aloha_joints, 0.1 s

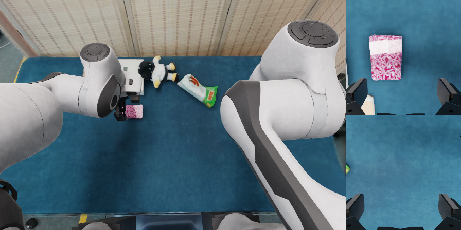R joints 1 -40 0 -153 0 112 44, 327 -243 305, -2 0 -100, -100 -3 2, 85. L joints -6 3 -9 -142 0 145 33, 463 135 132, 1 -1 -100, -100 4 -1, 78. Camera 114 -30 875, 38 -2 -92, -6 -100 0
[-0.097, 0.044, -0.148, -2.479, 0.000, 2.536, 0.581, 0.92, 0.011, -0.706, 0.005, -2.676, 0.006, 1.953, 0.774, 1.00]

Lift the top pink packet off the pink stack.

[-0.116, 0.163, -0.149, -2.396, 0.050, 2.554, 0.523, 0.92, 0.011, -0.706, 0.005, -2.676, 0.006, 1.953, 0.774, 1.00]
